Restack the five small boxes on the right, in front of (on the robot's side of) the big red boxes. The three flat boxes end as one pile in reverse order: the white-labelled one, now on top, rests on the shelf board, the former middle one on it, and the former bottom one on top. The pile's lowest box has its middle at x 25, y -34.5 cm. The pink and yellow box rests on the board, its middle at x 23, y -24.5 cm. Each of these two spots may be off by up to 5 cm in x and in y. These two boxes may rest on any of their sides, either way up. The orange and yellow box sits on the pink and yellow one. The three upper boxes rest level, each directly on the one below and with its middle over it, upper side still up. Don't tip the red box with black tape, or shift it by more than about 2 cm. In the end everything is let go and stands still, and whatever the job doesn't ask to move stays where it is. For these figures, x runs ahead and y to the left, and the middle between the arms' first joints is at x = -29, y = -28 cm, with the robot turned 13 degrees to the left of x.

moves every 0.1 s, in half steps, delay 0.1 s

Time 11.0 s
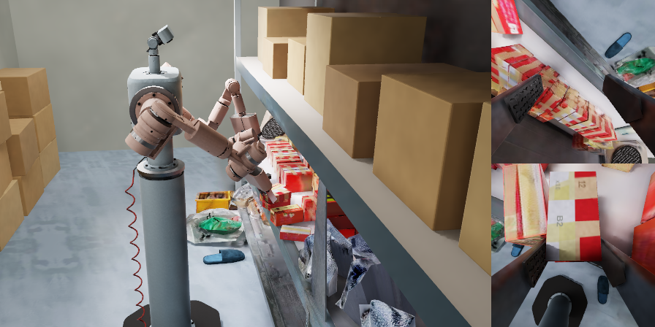C520 R526713720545584530555500416060e492644625 L509687800529596501427522564082e449667803

hold
Re494508497
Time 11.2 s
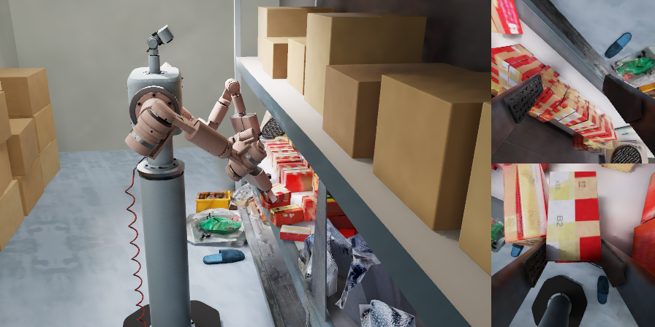C520 R526713720546584530555500416060e492644625 L509687800529596501427522564082e449667803

Re494508497
hold
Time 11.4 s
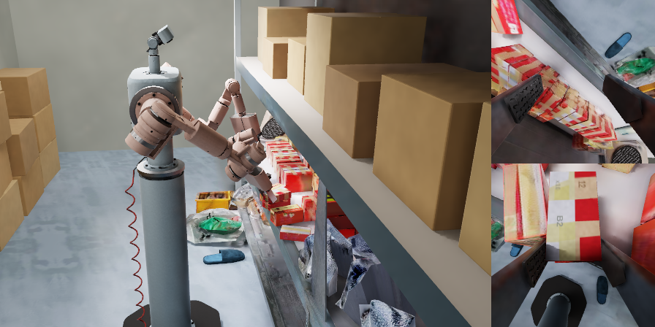C520 R526713720546584530555500417060e492645625 L509687800529596501427522564082e449667803

hold
hold
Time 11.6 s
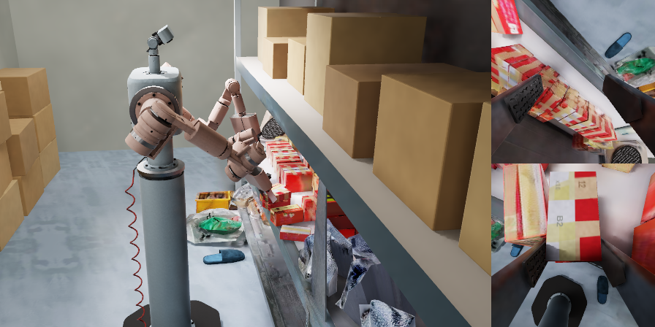C520 R526713720546584530555500416060e492645625 L509687800529596501427522564082e449667803

R499474494
R497446490500502500490
R495426463502514500490
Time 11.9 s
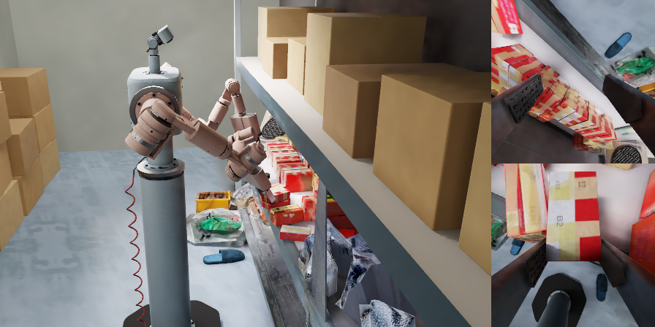C520 R524711719545585529555499417060e492644625 L509687800529596501427522564082e449667803

R497414437502522498490
R496434411500528498490
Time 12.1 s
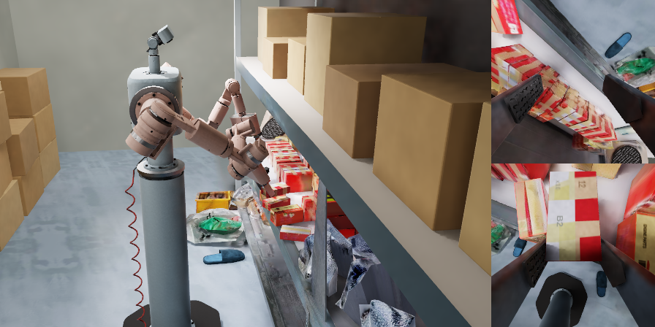C520 R523702714546584527549500413060e494642623 L509687800529596501427522564082e449667803

R499456393500536498490
R508476386498540498490
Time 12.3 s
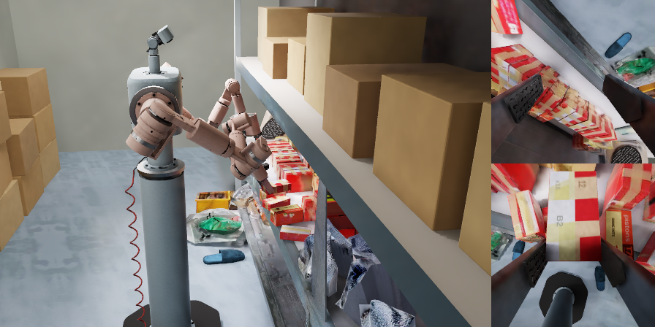C520 R523696704550584521538500408060e497642620 L509687800529596501427522564082e449667803

R516488385498540500490
R526498385500540500490
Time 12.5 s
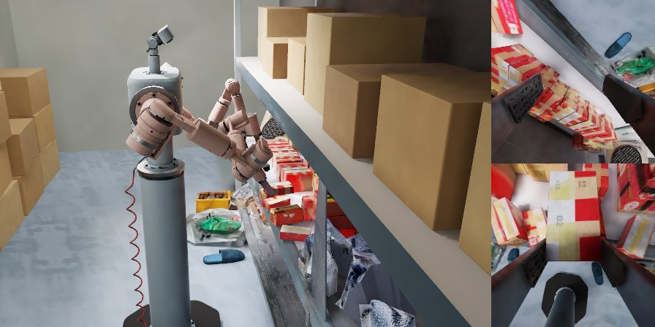C520 R524694692553584513524500403060e498642616 L509687800529596501427522564082e449667803

R536506386500540498490
R542518389500540500490
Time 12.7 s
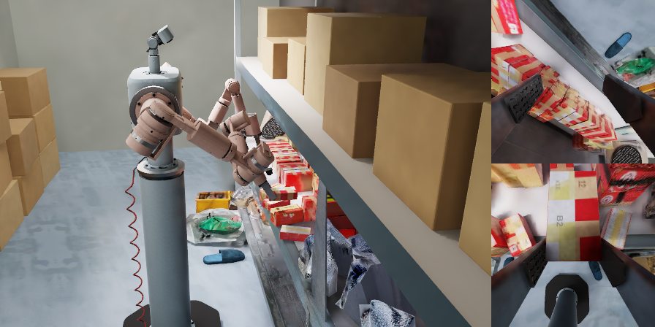C520 R527694680555584505509500400060e499644611 L509687800529596501427522564082e449667803

R544526391500540500490e512504443
R539542411500534500490e505508448
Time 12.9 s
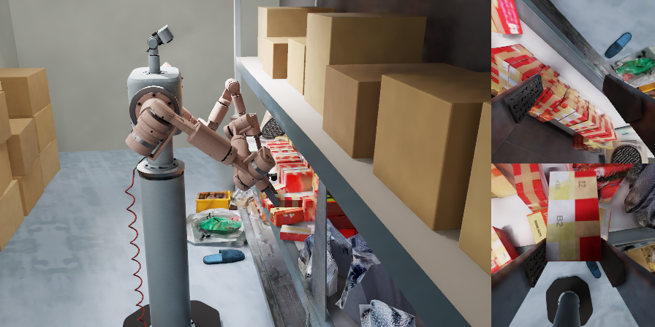C520 R531696668554584497494500400060e499645605 L509687800529596501427522564082e449667803

R534556432498524500490
R522552461498512500490
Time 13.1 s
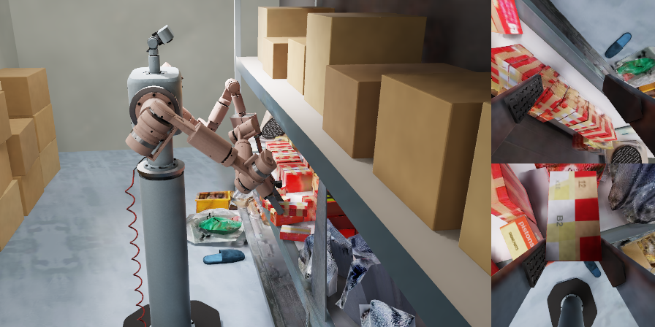C520 R535700660554584491483501402060e500646601 L509687800529596501427522564082e450667803

R508544483500504500490
R503524494
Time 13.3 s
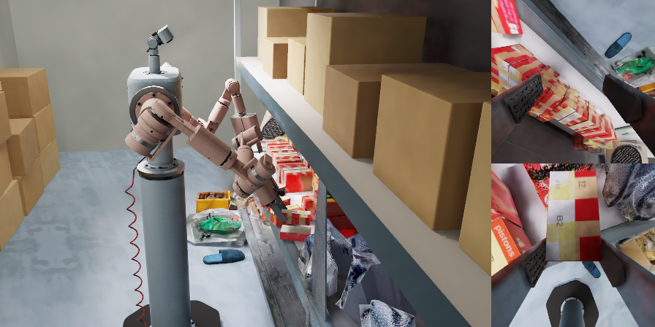C520 R537706657553584489479500402060e499648598 L509687800529596501427522564082e450667803

R500506498
hold
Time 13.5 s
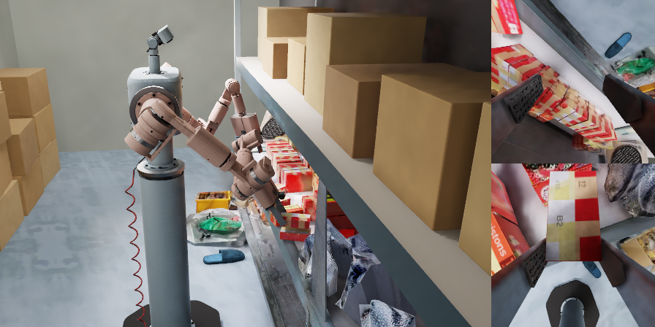C520 R537708656553584488479500402060e498649597 L509687800529596501427522564082e450667803

hold
hold
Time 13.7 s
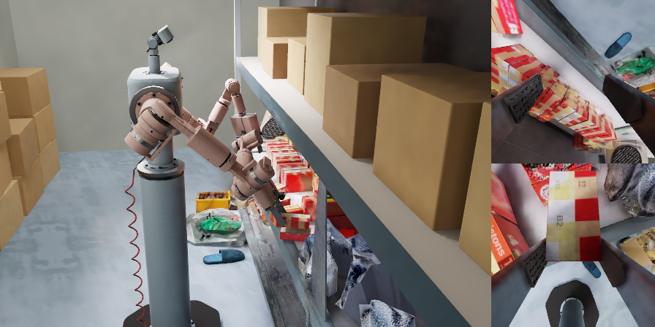C520 R537708656553584488479500402060e498650597 L509687800529596501427522564082e450667803

R502512500
R502524500
R504522501500502500490
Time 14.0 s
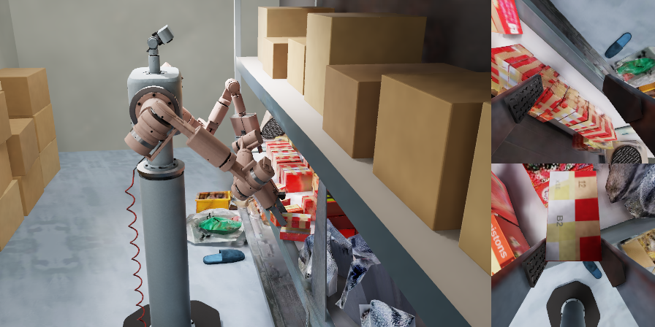C520 R538710657554584489479501402060e497650597 L509687800529596501427522564082e450667803

R502518500
R500510500
